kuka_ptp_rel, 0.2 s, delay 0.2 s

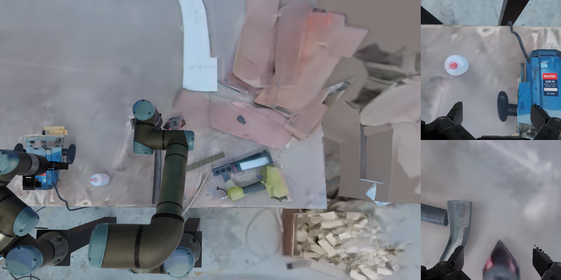R joints 89 -71 105 -124 -90 76, 560 -182 94, 0 0 -100, 97 24 0, 87. L joints 53 -108 118 -101 -90 -37, 365 196 247, 0 0 -100, -1 100 0, 87. Camera 315 -424 1397, 14 0 -99, 1 -100 0

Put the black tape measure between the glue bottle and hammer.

R: PTP_REL {A1 -0.85, A2 0.47, A3 -0.38, A4 -0.08, A5 0.00, A6 -1.58}
R: GRIP(87.6)
L: GRIP(87.2)
